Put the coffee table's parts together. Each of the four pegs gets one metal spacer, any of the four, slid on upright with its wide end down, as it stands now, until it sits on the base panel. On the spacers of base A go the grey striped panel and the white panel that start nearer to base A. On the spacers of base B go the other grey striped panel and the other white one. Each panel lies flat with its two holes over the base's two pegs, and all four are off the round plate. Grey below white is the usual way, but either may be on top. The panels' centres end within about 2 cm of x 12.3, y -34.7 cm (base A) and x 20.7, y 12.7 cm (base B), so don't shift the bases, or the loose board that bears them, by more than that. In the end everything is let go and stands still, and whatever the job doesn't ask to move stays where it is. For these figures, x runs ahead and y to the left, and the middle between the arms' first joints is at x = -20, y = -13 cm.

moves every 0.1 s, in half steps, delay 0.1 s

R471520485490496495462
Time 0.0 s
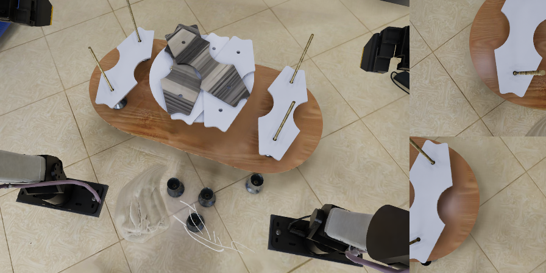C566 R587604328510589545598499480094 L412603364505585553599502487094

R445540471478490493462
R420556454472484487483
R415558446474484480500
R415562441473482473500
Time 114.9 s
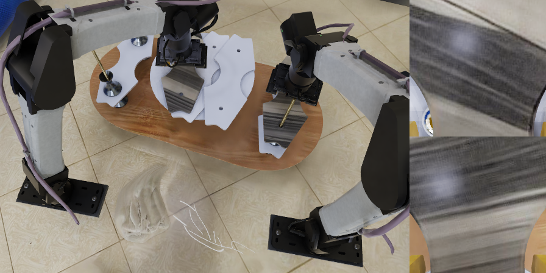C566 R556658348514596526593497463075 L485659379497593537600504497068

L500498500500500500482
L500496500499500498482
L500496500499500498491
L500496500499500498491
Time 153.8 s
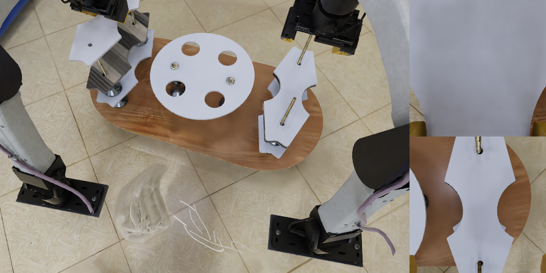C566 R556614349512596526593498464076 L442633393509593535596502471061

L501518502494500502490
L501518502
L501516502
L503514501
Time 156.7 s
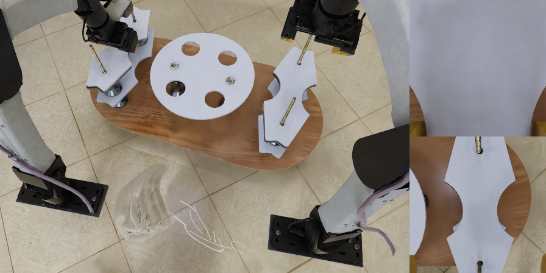C566 R556614349512596526593498464076 L442659394509593535596502470061

L500492494
L500492494
L500492494
L502494493
L500494494
L500494494
L500494494
L500492494
L500494494
L501494496
L501494496
L501494496
L501494496
L501492497
L501494497
L501494497
L501494497
L501494497
L501494497
L501494497
L502494499
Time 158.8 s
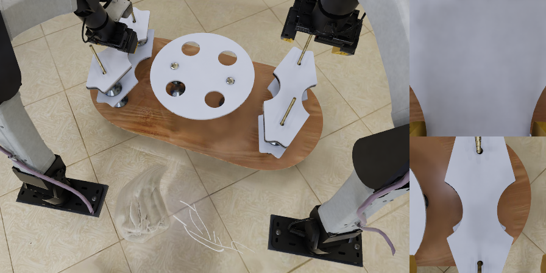C566 R556614349512596526593498464076 L441659393509593535596502470061

L502494499
L502494499502500499516
L502494499502500499516
L503494501502500499511
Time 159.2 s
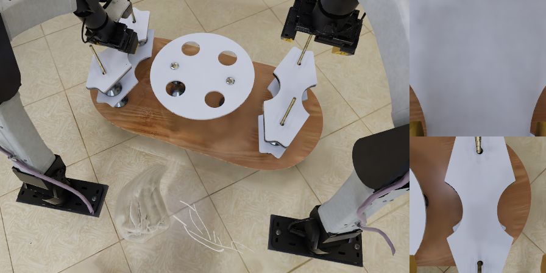C566 R556614349512596526593498464076 L441659393509593535596502470075

L501494502
L501496502
L503496501
L503496501
L503496501
L503496501
L503496501
L501496502
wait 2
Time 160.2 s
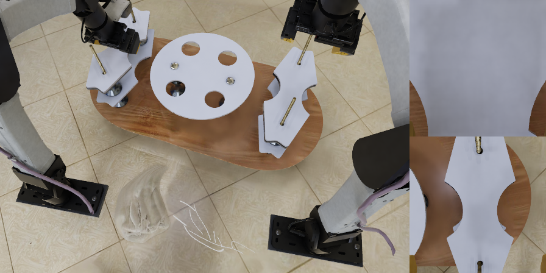C566 R556614349512596526593498464076 L441658393509593536596502470076

hold
L501462502
L501424502
L505378513
L509346526514500497500
L509344524514500497500
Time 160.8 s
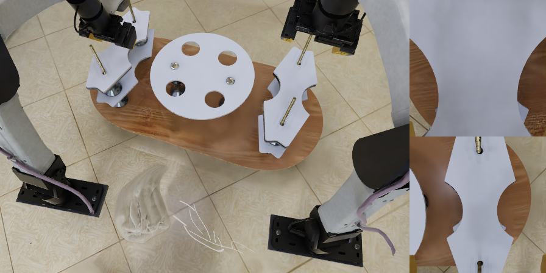C566 R556614349512596526593498464076 L441648390508595531596502470076

L505352519512500498500
L503372520510500498500
L504396522
L506454523
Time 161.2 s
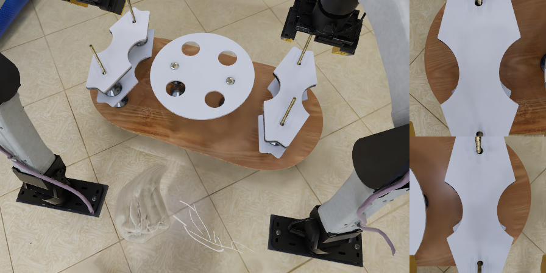C566 R556614349512596526593498464076 L441618391510592537596502471076

L506494523
L504516518
L501516515
L500514513
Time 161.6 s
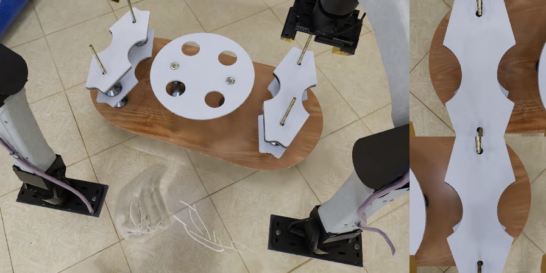C566 R556614349512596526593498464076 L441616392510592538596502471076

L502512512
L502512512
L502512512
L502512512
L501512515
L500512513
L502512510
L501508508
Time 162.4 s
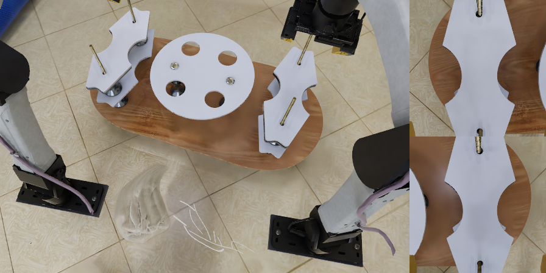C566 R556614349512596526593498464076 L441617393510592537596502471076

L501508508
L501508508
L501508508
L503508508
L502508506
L502506506
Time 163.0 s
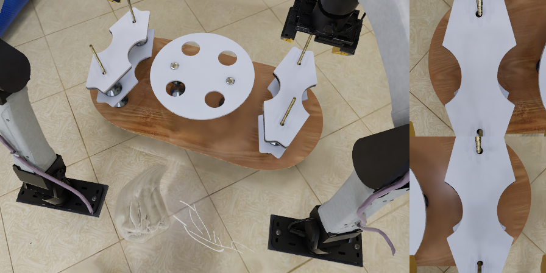C566 R556614349512596526593498464076 L442617393510592537596502471076

L500506506
L500506506
L500506506
L500506506
L502506506
L501504504
hold
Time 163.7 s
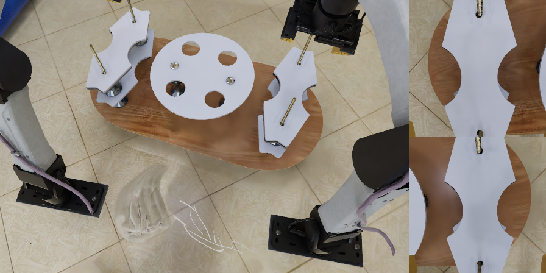C566 R556614349512596526593498464076 L442618393510593536596502471076

hold
hold
hold
hold
hold
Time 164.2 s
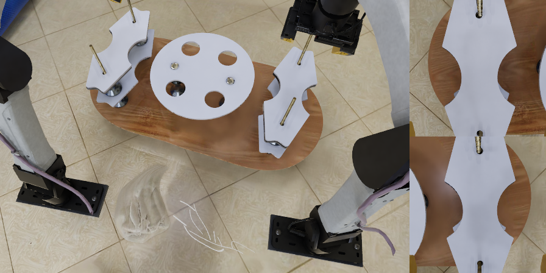C566 R556614349512596526593498464076 L442617393510593536596502471076

hold
hold
hold
hold
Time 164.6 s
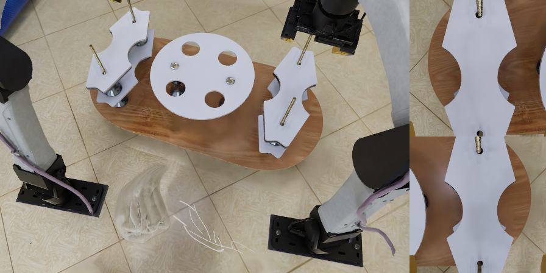C566 R556614349512596526593498464076 L442618393510593536596502471076

hold
hold
hold
hold
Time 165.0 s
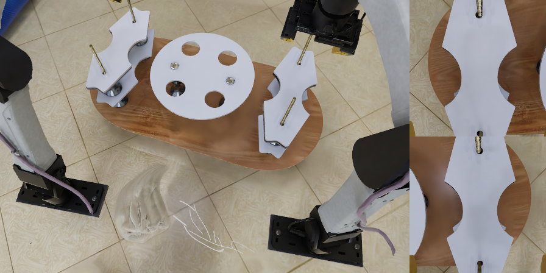C566 R556614349512596526593498464076 L442618393510593536596502470076

done
